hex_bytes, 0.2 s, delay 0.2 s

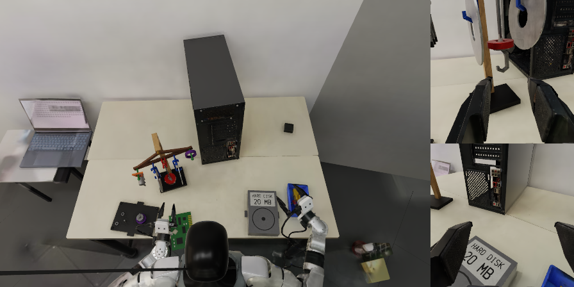R 256 962 365, -53 8 85, 85 -4 53, 81. L -211 987 325, 8 -8 99, 100 6 -7, 34. Camera 1147, -2 85 53, 100 3 0

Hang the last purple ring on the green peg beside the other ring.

8008008008008008000067527127817A96CC81844E
